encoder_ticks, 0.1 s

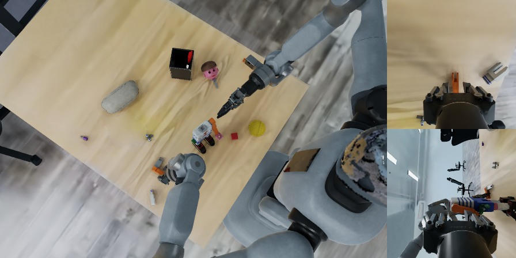R joints -153 -37 58 104 145 -9 -58, 368 -55 207, 24 97 -1, -1 -1 -100, 40. L joints 3 -38 69 -112 54 -12 74, 441 231 17, 34 18 -92, -6 98 17, 35. Camera 251 250 1356, 14 -18 -97, -82 -57 -1
306,1630,2705,3235,3700,1942,1392,40,2079,1619,2836,777,2664,1906,2893,35

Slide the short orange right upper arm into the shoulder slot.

306,1630,2705,3235,3700,1942,1392,40,2079,1618,2836,777,2663,1905,2892,30
